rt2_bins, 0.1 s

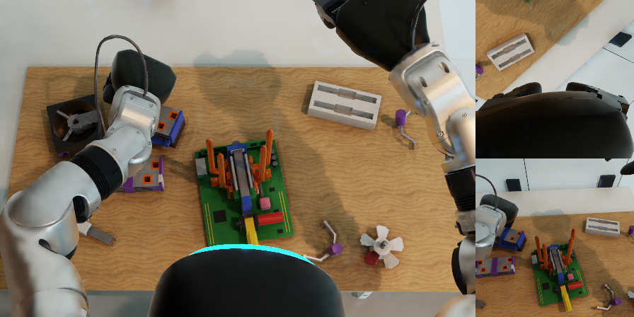R 424 -87 252, 39 25 -89, 46 79 42, 27, tips -30 66 135, -29 100 127, -56 40 57. L 390 182 59, -7 28 -96, 96 -24 -14, 43, tips 4 58 133, 6 109 136, 43 42 57. Camera 0 0 859, 38 4 -92, 9 -100 -1

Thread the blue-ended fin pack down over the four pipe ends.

0 128 128 128 128 128 128 166 128 128 128 128 128 128 128 128 128 128 121 142 125 130 130 255 128 128 128 128 128 128 128 128 128
